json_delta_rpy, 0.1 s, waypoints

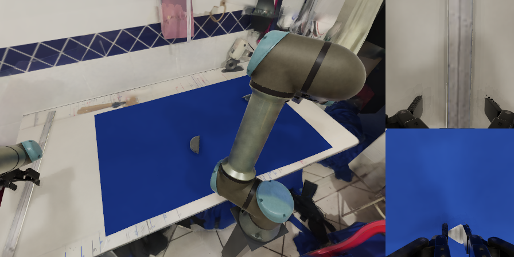R 420 -705 62, 0 0 -100, -43 90 0, 23. L 500 535 25, 0 0 -100, 12 99 0, 87. Camera -119 -8 821, 61 -24 -75, -38 -93 -1

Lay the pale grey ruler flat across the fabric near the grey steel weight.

{"right": {"position": {"x": -0.1, "y": 0.0, "z": 0.1}, "rotation": {"roll": 0.1, "pitch": 0.1, "yaw": -0.6}, "grip": 0.00}, "left": {"position": {"x": 0.1, "y": 2.8, "z": -1.4}, "rotation": {"roll": -0.1, "pitch": 0.2, "yaw": 0.2}, "grip": 0.66}}
